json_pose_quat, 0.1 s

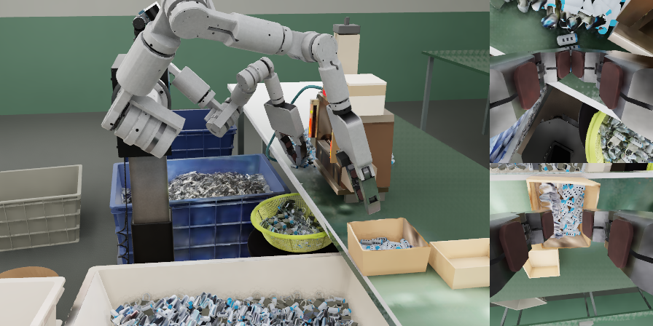R 594 -517 174, 34 8 -94, 0 100 8, 51. L 587 222 24, 34 19 -92, 47 -88 -1, 17. Camera 84 -1769 769, 13 93 -34, 99 -14 0
{"right": {"position": [0.594, -0.517, 0.174], "rotation": [0.172, 0.005, 0.984, 0.041], "gripper": 0.051}, "left": {"position": [0.587, 0.222, 0.024], "rotation": [0.051, -0.951, -0.236, -0.193], "gripper": 0.017}}

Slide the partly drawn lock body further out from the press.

{"right": {"gripper": 0.053}, "left": {"position": [0.587, 0.215, 0.023], "rotation": [0.053, -0.951, -0.235, -0.192]}}
